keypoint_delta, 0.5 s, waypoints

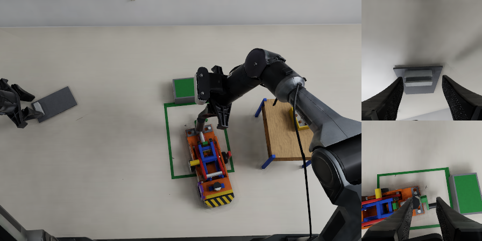R 58 713 353, -51 86 -1, -4 -1 100, 37. L -443 821 409, 41 87 27, -52 -2 86, 60. Camera 850, 0 91 41, 100 0 0

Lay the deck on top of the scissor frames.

R500500500500500504500500495 L507507501525502460480499532
